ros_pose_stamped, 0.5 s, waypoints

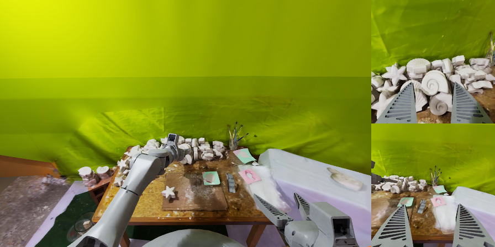R 330 -264 209, 93 0 -38, 1 -100 3, 119. L 708 53 97, 82 -23 -52, -26 -96 1, 92. Base. Camera 34 23 661, 86 0 -50, 0 -100 -1
right_pose: {position: {x: 0.3304, y: -0.2645, z: 0.2090}, orientation: {x: 0.830, y: 0.011, z: 0.558, w: 0.009}}
right_gripper: {position: 0.1192}
left_pose: {position: {x: 0.7082, y: 0.0525, z: 0.0967}, orientation: {x: 0.865, y: -0.113, z: 0.483, w: 0.070}}
left_gripper: {position: 0.0917}
base: {forward: 0.0000, left: 0.0000, turn_left: 0.000}

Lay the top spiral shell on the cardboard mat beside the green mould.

right_pose: {position: {x: 0.3304, y: -0.2645, z: 0.2092}, orientation: {x: 0.830, y: 0.011, z: 0.558, w: 0.009}}
left_pose: {position: {x: 0.7196, y: 0.0463, z: 0.0795}, orientation: {x: 0.862, y: -0.136, z: 0.481, w: 0.079}}
left_gripper: {position: 0.0939}
